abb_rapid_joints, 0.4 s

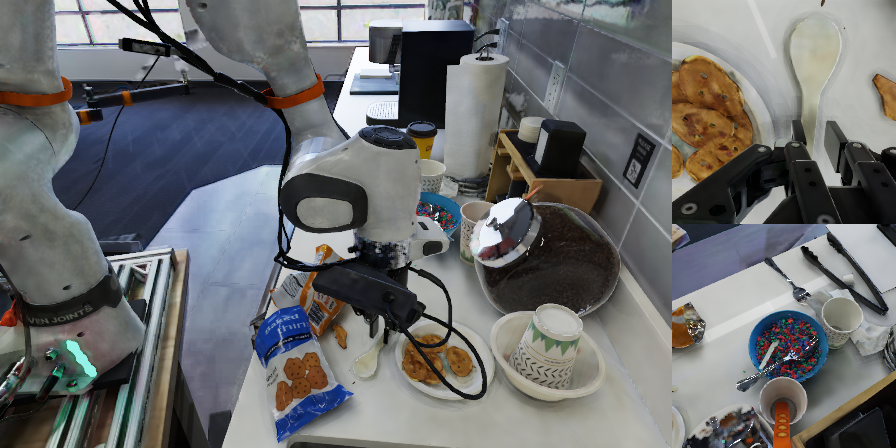R joints -3 19 -5 -145 8 165 -63, 447 -79 25, 0 -1 -100, -73 69 0, 22. Camera 295 -525 557, 15 82 -56, 98 -21 -4
MoveAbsJ [-3.4,18.6,-5.2,-144.8,7.6,164.6,-62.9], vmax, fine, tool0;
g_MoveTo 21.8;

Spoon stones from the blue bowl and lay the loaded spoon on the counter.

MoveAbsJ [-4.0,20.6,-4.3,-144.2,8.3,166.0,-63.4], vmax, fine, tool0;
